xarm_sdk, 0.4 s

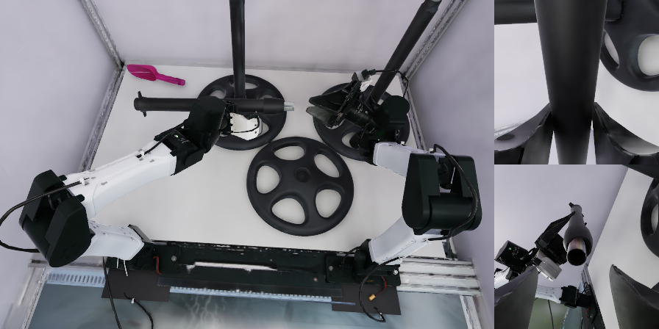R 381 -141 248, 48 87 9, 34 -9 -94, 72. L 382 120 222, 88 -24 -42, -44 -6 -90, 37. Camera -107 9 825, 46 2 -89, 6 -100 0
right.set_servo_cartesian([381.5, -141.5, 247.5, -84.6, -19.6, -30.5])
right.set_gripper_position(683)
left.set_servo_cartesian([381.5, 120.3, 221.9, -114.9, -9.0, -101.2])
left.set_gripper_position(351)

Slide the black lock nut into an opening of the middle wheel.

right.set_gripper_position(688)
left.set_servo_cartesian([382.1, 121.4, 221.1, -114.9, -9.0, -100.6])
left.set_gripper_position(0)
